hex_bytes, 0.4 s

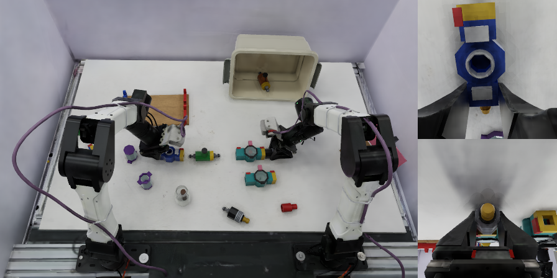R 221 934 522, -70 71 -6, 7 -1 -100, 32. L -155 931 518, 50 87 -5, -9 -1 -100, 30. Camera 954, 1 85 52, 100 -1 0

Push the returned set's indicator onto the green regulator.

7208038C0842800813FFF89486482D8E68086BFFF1
